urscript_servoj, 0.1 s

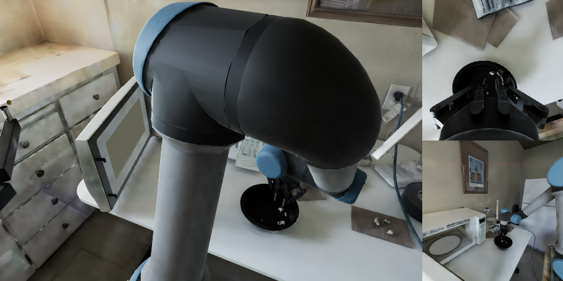R joints -198 -76 125 -139 -90 9, 483 -14 74, 0 0 -100, -46 -89 0, 23. Camera -129 -6 728, 75 28 -60, 35 -94 1
servoj([-3.4537, -1.3200, 2.1737, -2.4281, -1.5655, 0.1647])
rq_move(187)

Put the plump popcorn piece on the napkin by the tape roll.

servoj([-3.4524, -1.2789, 2.1908, -2.4807, -1.5663, 0.1650])
